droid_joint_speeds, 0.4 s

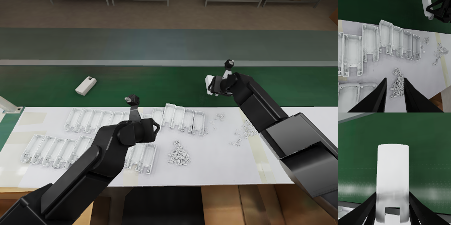R joints -29 20 32 -69 -49 -18 51, 665 -185 70, 50 26 -83, 1 -96 -29, 43. L joints 0 -22 -37 121 42 39 -55, 430 71 145, 49 -48 -73, -12 -87 48, 25. Torso joints 0. Base. Camera 217 28 609, 51 -1 -86, 1 -100 2

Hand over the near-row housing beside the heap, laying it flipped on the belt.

[-0.21, -0.09, 0.23, 0.56, 0.45, -0.01, -0.18, 0.70, 0.00, -0.05, -0.53, 0.08, -0.90, 0.38, -0.36, 0.74, 0.000, 0.000, 0.000, 0.000]
